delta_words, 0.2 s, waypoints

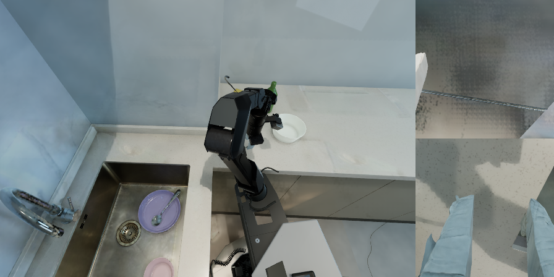R 165 637 455, 4 99 14, 17 13 -98, 36. L 99 618 -379, -93 35 -13, -12 3 99, 101. Camera 964, 0 80 60, 100 0 0

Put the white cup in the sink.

R right 27 up 3 away 10 cw 2 open 1
